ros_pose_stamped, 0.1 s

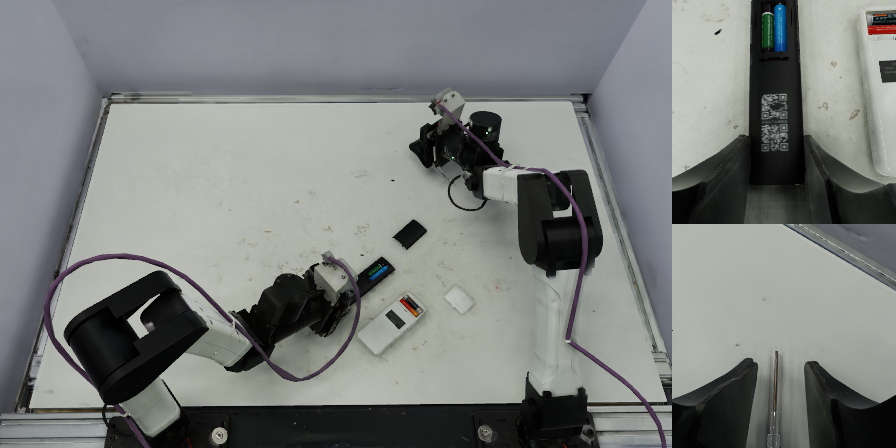R 601 -167 41, 76 57 -31, 60 -80 2, 34. L 238 18 19, 56 -69 -45, -78 -63 -1, 40. Camera -153 26 947, 51 0 -86, -1 -100 0
right_pose: {position: {x: 0.6013, y: -0.1672, z: 0.0414}, orientation: {x: -0.765, y: -0.263, z: -0.559, w: 0.179}}
right_gripper: {position: 0.0340}
left_pose: {position: {x: 0.2379, y: 0.0179, z: 0.0190}, orientation: {x: 0.767, y: -0.368, z: 0.475, w: 0.224}}
left_gripper: {position: 0.0401}

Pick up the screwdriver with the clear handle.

right_pose: {position: {x: 0.5982, y: -0.1661, z: 0.0337}, orientation: {x: -0.770, y: -0.264, z: -0.550, w: 0.185}}
right_gripper: {position: 0.0336}
left_pose: {position: {x: 0.2257, y: 0.0329, z: -0.0039}, orientation: {x: 0.790, y: -0.377, z: 0.438, w: 0.205}}
left_gripper: {position: 0.0198}
